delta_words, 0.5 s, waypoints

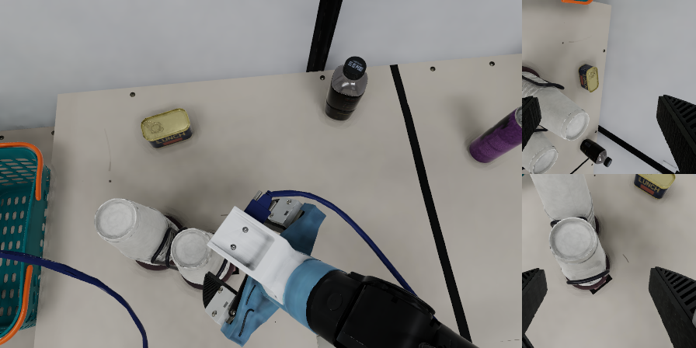R -34 481 61, -51 78 35, 57 0 82, 87. L -321 387 13, -6 60 79, -18 -79 59, 96. Camera 720, -1 95 32, 100 1 0

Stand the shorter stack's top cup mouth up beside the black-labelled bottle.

R left 39 down 14 near 17 ccw 5 close 1 L right 2 down 1 near 1 tipaway 1 ccw 8 tipright 11
